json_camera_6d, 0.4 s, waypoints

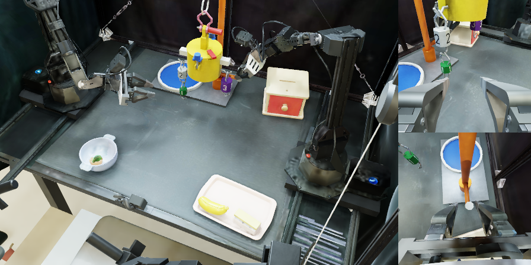R 150 -223 1353, -58 31 75, 43 -67 61, 42. L -162 -144 1215, 95 4 30, 18 71 -68, 43. Camera 948, 0 -68 -74
{"right": {"position": [0.150, -0.223, 1.353], "rotation": [-0.692, -0.674, -0.257, 0.428, -0.670, 0.606], "gripper": 0.042}, "left": {"position": [-0.162, -0.144, 1.215], "rotation": [0.242, -0.704, -0.668, 0.181, 0.709, -0.681], "gripper": 0.043}}

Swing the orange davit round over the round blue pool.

{"right": {"position": [0.148, -0.220, 1.352], "rotation": [-0.677, -0.695, -0.242, 0.452, -0.652, 0.609], "gripper": 0.042}, "left": {"position": [-0.162, -0.144, 1.215], "rotation": [0.242, -0.703, -0.668, 0.180, 0.709, -0.681], "gripper": 0.044}}
